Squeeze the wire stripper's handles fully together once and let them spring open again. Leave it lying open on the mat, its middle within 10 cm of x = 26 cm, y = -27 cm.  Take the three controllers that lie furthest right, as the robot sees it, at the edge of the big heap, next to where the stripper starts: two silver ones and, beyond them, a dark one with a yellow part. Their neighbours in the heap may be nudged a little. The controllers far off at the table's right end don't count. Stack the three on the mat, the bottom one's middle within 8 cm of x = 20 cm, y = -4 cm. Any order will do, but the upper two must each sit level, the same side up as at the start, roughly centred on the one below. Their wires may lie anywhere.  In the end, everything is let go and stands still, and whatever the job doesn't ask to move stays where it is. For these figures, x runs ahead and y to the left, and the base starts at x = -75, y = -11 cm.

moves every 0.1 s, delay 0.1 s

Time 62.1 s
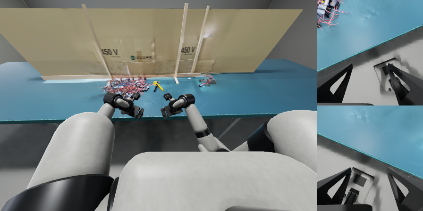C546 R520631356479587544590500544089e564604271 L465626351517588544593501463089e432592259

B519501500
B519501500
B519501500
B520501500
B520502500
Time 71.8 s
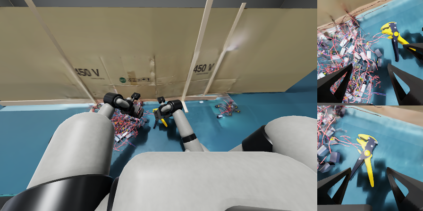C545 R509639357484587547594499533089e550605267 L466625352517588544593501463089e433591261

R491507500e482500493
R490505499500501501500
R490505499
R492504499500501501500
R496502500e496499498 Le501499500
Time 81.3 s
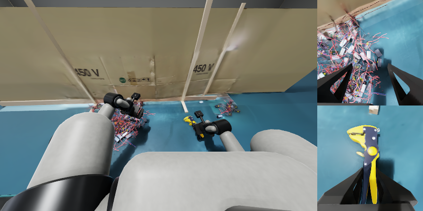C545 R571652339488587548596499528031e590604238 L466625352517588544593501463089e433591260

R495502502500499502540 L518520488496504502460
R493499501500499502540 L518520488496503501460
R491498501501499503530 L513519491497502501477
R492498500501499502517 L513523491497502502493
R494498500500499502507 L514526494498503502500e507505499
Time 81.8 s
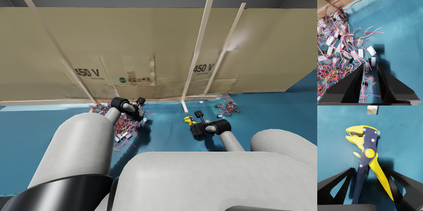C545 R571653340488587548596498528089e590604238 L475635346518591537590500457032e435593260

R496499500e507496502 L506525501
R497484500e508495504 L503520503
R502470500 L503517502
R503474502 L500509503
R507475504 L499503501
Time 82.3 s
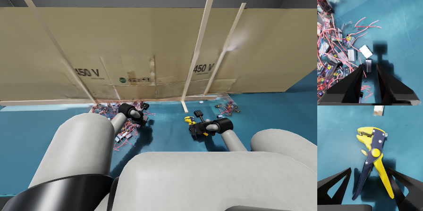C545 R568646339484587548596501530090e592603239 L477644346517592537590501456032e437594259

R509477499 L499499502
R508474499e510494503 L499499502e504503500
R504483500e510493503 L499499502e505503500
R507486500
R508485501
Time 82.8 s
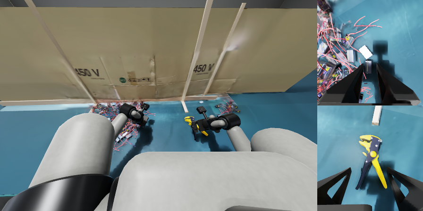C545 R570639337484587547596502529090e594602240 L477644347517591537590501456032e438595259

R506484501 L499498501
R506486501
R505487501
R505488501e507494502
R506487501
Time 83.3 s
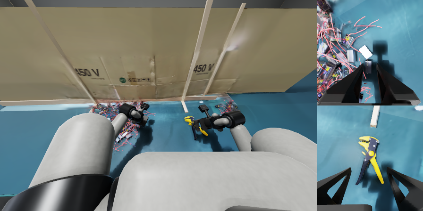C545 R571635336484587546596503529090e595601240 L477644347517591537590501456032e438595259

R507487502
R505490502
R505493502
R505495502
R504495502
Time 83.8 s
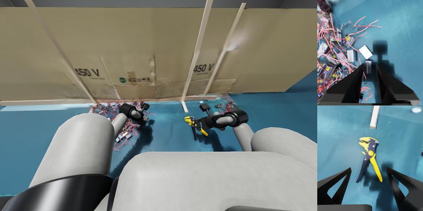C545 R572633336484587547596502529090e597600241 L477644347517591537590501456032e438595259

R504495502
R504495503
R502496502
R501497501
hold
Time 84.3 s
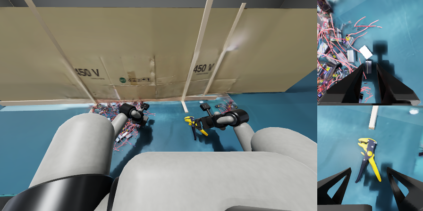C545 R573632337485587547596501528090e597600241 L477644347517591537590501456032e438595259

hold
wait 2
L500503500
L499506501499501500500
L500506501
L499507501
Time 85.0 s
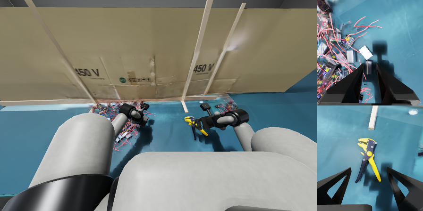C545 R573632337486587548596501528090e597600241 L477645347517592536590500456032e438595260

L500507502
L500507501
L500507501
L501507502
L501506501
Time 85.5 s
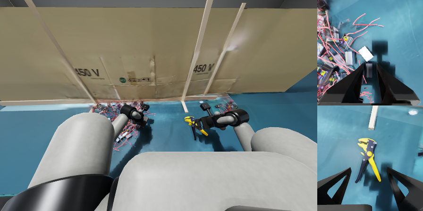C545 R573632337486587548596501528090e597600241 L477648348517592536590501456032e438594260

L501506501
L501507502e504502500
L501507501e505503499
L502504500
L501503498
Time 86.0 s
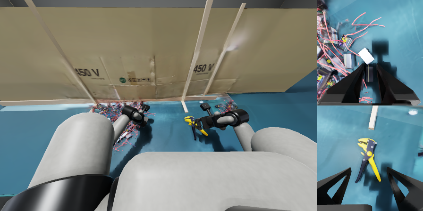C545 R573632337486587548596501528090e597600241 L477650349517591537590501455032e439595260

L500502499
L500502499
L500502499
L500502499
hold
L500500499500500500476
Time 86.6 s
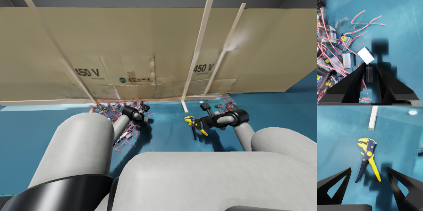C545 R573632337486587548596501528090e597600241 L477651349517592536590501456032e439595260

L500500500500500500476
L500499500500500500487
L500500500500500500493
L500499500500500500493
L500499500500500500493
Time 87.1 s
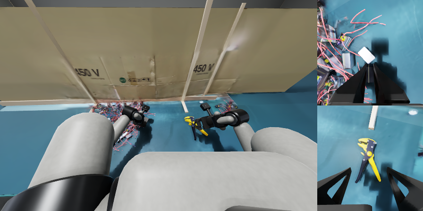C545 R573632337486587548596501528090e597600241 L477651349517592536590501456016e439595260

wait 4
L500490500
L500482499
L510475496501503499490
L518473494502506500490
L528483487501509500490
L533493484500511499490
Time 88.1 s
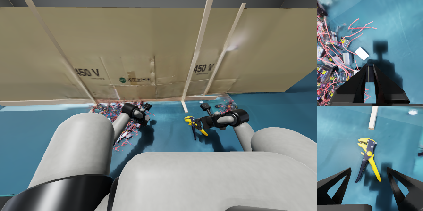C545 R573632337486587548596501528090e597600241 L484643345520592535586501449016e439595261

L531498483500511500490
L528497485501511501490
L530495487502511500490
L531495487502511500490
L518495494502506500490
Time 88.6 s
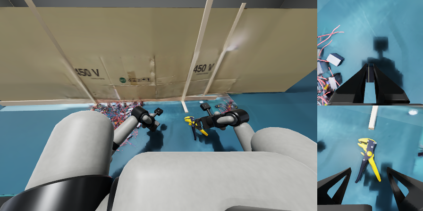C545 R573632337486587548596501528090e597600241 L499644336526592529576499434016e439594262

L517495495502506500490
L520495494502507500490
L524496490502508500490
L513496497502504500490
L506502502502502500490
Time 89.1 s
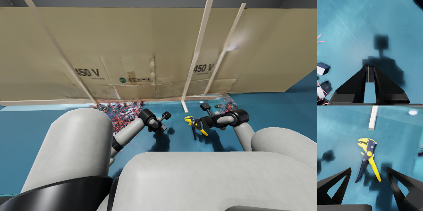C545 R573632337486587548596501528090e597600241 L509644330529592526567499426016e440593264

L505507502
L505510498500502500490
L504505500e499496504
L501504502
L500504504
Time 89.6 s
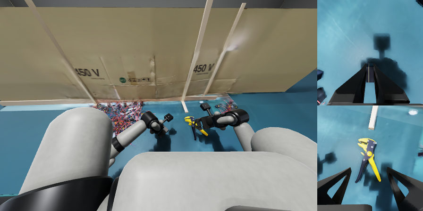C545 R573632337486587548596501528090e597600241 L512648330530592526565500424016e440592265

L499505501
L499505500
L499504502
L498505501
L499504501
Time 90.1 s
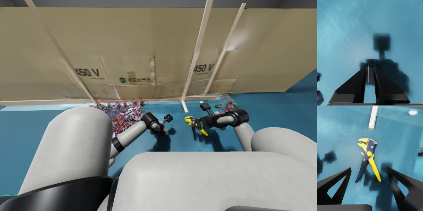C545 R573632337486587548596501528090e597600241 L512651330530592526565500424016e440592265

hold
hold
hold
hold
L499501500500500500526
L499501500500500500526
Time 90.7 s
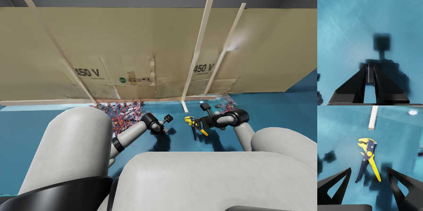C545 R573632337486587548596501528090e597600241 L512651330530592526565500424018e440592265

L499500500500500500520
hold
hold
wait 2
L500489501
L500479501
